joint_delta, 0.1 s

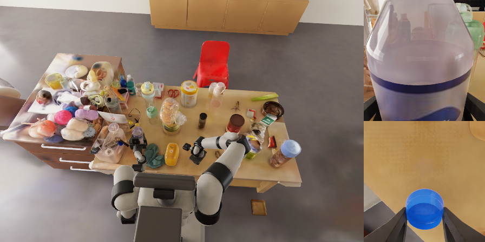R joints -70 27 -109 -84 79 39 4, 329 -142 71, -1 1 -100, 82 -57 -1, 35. L joints 31 10 5 -107 4 -16 2, 470 255 116, 99 13 0, 13 -99 1, 66. Camera -165 -45 1263, 56 1 -83, 5 -100 2

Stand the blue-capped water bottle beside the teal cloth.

R518498498517491490499465 L499487502515488492502459
